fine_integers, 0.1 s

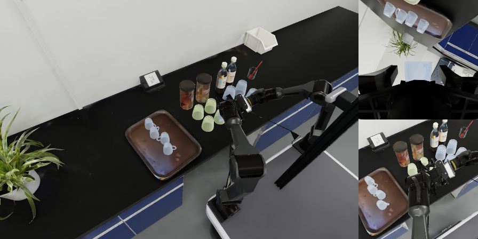R 322 72 202, 16 96 -24, -89 3 -45, 84. L 307 74 233, 37 -47 -80, 90 -4 44, 42. Camera -121 618 1002, 53 -33 -78, -53 -85 0
32167,7206,20230,-15148,10917,6470,8450,30734,7414,23300,18998,16234,-370,4232

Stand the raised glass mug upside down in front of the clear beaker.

32264,7209,20439,-15049,10971,6459,8538,30755,7506,23615,18903,16161,-324,0
